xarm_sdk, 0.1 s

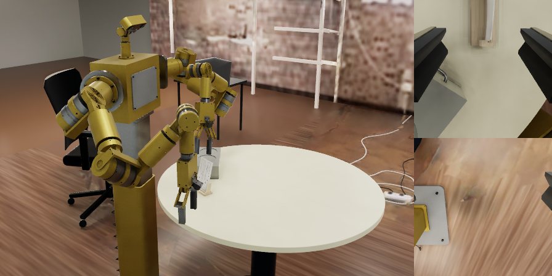R 429 -466 120, 0 0 -100, 1 -100 0, 91. L 302 16 160, 8 -34 -94, -55 -80 24, 56. Camera 942 -1676 890, -32 88 -34, 94 34 0
right.set_servo_cartesian([429.1, -465.6, 119.7, 179.9, -0.1, 0.7])
right.set_gripper_position(850)
left.set_servo_cartesian([302.3, 15.9, 160.2, 165.6, -14.2, -30.6])
left.set_gripper_position(524)

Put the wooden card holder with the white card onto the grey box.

right.set_servo_cartesian([429.1, -465.6, 119.7, 179.8, 0.0, 0.7])
left.set_servo_cartesian([294.3, 11.9, 134.7, 165.7, -14.0, -30.7])
left.set_gripper_position(539)
